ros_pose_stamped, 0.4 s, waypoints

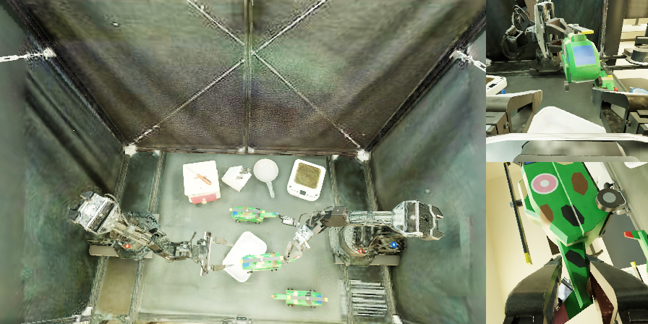R -106 -150 211, -69 70 -19, 0 -26 -96, 22. L -90 43 189, -1 -99 -17, -100 2 -5, 62. Camera -216 -3 1244, 43 1 -90, 3 -100 0
right_pose: {position: {x: -0.1064, y: -0.1497, z: 0.2113}, orientation: {x: -0.739, y: -0.224, z: 0.293, w: 0.564}}
right_gripper: {position: 0.0224}
left_pose: {position: {x: -0.0901, y: 0.0431, z: 0.1894}, orientation: {x: 0.523, y: -0.556, z: 0.465, w: 0.448}}
left_gripper: {position: 0.0621}

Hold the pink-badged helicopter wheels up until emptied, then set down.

right_pose: {position: {x: -0.1064, y: -0.1497, z: 0.2111}, orientation: {x: -0.738, y: -0.225, z: 0.293, w: 0.564}}
right_gripper: {position: 0.0000}
left_pose: {position: {x: -0.1043, y: 0.0338, z: 0.1954}, orientation: {x: 0.516, y: -0.531, z: 0.476, w: 0.474}}
left_gripper: {position: 0.0626}
